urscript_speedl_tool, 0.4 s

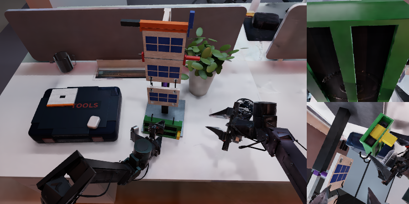R 187 616 382, -71 48 52, -36 38 -85, 38. L 10 727 415, 43 27 86, 9 -96 26, 78. Camera 815, -3 79 61, 100 3 0

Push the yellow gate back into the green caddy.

speedl(in_tool([-0.006, -0.036, -0.014, 0.06, -0.07, -0.11]), a=5) # right
rq_move(143) # right
speedl(in_tool([0.014, 0.006, 0.036, -0.33, 0.01, 0.07]), a=5) # left
rq_move(148) # left
